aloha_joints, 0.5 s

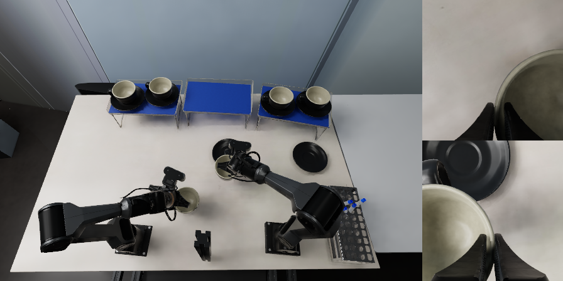R joints 54 86 -52 -19 54 62, 238 -124 131, 33 -7 -94, -16 -99 2, 7. L joints -61 68 -30 24 41 -59, 143 127 95, 30 -14 -94, -42 -91 0, 8. Camera -129 -18 986, 50 0 -86, 0 -100 0
[-1.060, 1.183, -0.521, 0.415, 0.723, -1.029, 0.08, 0.934, 1.494, -0.910, -0.338, 0.936, 1.079, 0.07]

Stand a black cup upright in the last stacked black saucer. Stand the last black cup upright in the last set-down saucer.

[-0.838, 1.395, -0.733, 0.221, 0.604, -0.500, 0.00, 0.565, 1.367, -0.800, -0.209, 0.814, 0.516, 0.00]
